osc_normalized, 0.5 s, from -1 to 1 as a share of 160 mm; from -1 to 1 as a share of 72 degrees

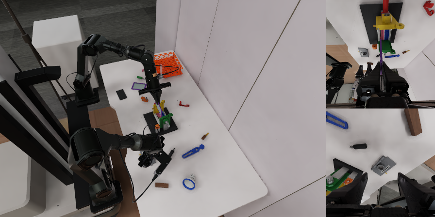R 229 -221 94, 0 27 -96, -85 -51 -14, 79. L 341 -8 200, 2 -47 -88, 100 0 3, 4. Camera 134 -627 959, 22 58 -78, 93 -36 0

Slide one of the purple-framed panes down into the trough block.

[0.178, 0.227, 0.167, -0.133, -0.250, 0.515, -0.59, -0.011, 0.018, -0.048, 0.007, 0.004, -0.007, 1.00]
